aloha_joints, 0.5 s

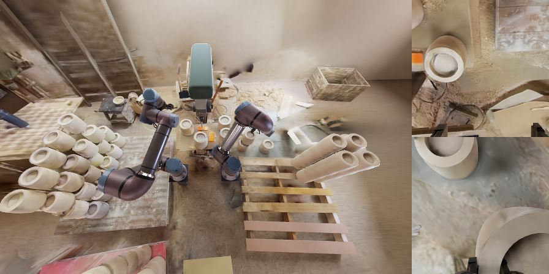R joints 42 -60 113 -143 -90 -95, 466 -544 284, 0 0 -100, -74 67 0, 26. L joints 73 -125 111 -103 -80 -14, 382 298 750, 48 2 -88, -1 100 2, 88. Camera -340 -8 1534, 51 -1 -86, -1 -100 0
[1.272, -2.188, 1.941, -1.796, -1.404, -0.251, 1.00, 0.740, -1.049, 1.978, -2.499, -1.578, -1.653, 0.30]

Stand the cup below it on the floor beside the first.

[1.272, -2.188, 1.941, -1.796, -1.404, -0.251, 1.00, 0.705, -0.964, 1.756, -2.354, -1.579, -1.818, 0.00]
